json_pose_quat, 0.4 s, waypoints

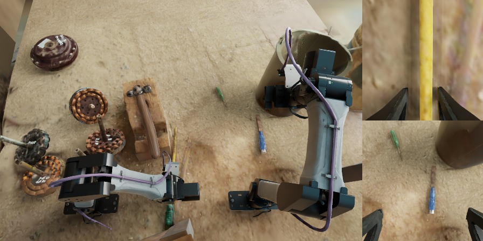R 276 -360 318, 49 0 -87, -1 -100 0, 90. L 66 11 15, 33 0 -94, -5 -100 -2, 31. Camera -119 -30 904, 48 -1 -88, -2 -100 -1
{"right": {"position": [0.276, -0.360, 0.318], "rotation": [0.000, -0.967, 0.005, -0.255], "gripper": 0.090}, "left": {"position": [0.066, 0.011, 0.015], "rotation": [0.005, -0.985, 0.025, -0.169], "gripper": 0.031}}

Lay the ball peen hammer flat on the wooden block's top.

{"left": {"position": [0.070, 0.012, 0.008], "rotation": [-0.001, -0.985, 0.031, -0.170], "gripper": 0.002}}
